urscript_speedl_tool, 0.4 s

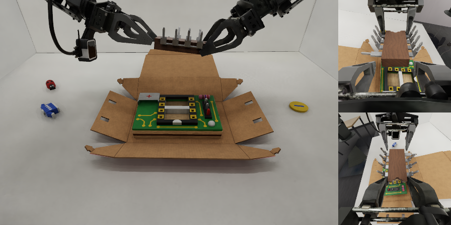R 81 151 436, -81 59 -4, 10 21 97, 52. L -48 134 454, 89 42 -18, -9 -21 -97, 67. Camera 320, -1 60 80, 100 1 0

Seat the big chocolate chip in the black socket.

speedl(in_tool([0.003, 0.001, 0.000, -0.01, 0.01, 0.00]), a=5) # right
rq_move(141) # right
speedl(in_tool([-0.003, 0.002, 0.030, 0.01, 0.00, 0.00]), a=5) # left
rq_move(0) # left
